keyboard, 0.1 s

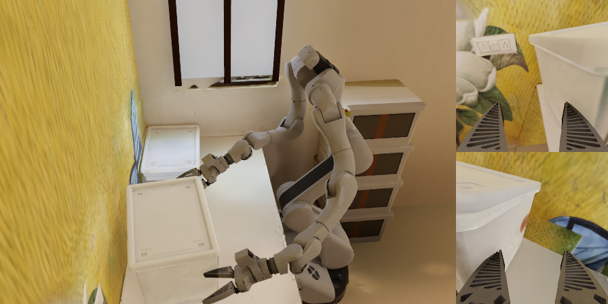R -208 1196 1445, -84 44 -33, -44 -20 87, 117. L -77 1201 902, -92 38 -7, -2 15 99, 117. Camera 1377, 0 56 83, 100 0 0

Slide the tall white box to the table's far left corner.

R> s1 L> a1 s1
